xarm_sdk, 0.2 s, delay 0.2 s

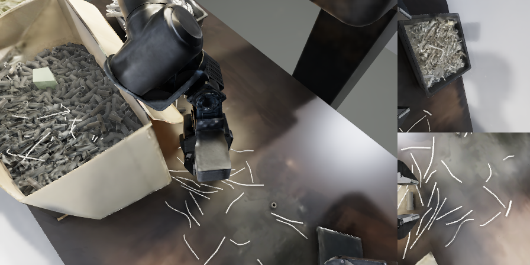R 298 27 45, 16 22 -96, 80 -60 -1, 44. L 359 335 142, 79 -22 -58, -28 -96 -2, 107. Camera 458 180 620, -31 -34 -89, -75 67 0
right.set_servo_cartesian([298.3, 26.5, 44.8, -179.6, -15.6, 52.9])
right.set_gripper_position(350)
left.set_servo_cartesian([359.5, 335.5, 142.0, -178.1, -54.6, -17.7])
left.set_gripper_position(850)

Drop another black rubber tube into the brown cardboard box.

right.set_servo_cartesian([300.0, 27.3, 41.8, -180.0, -15.4, 53.2])
right.set_gripper_position(355)
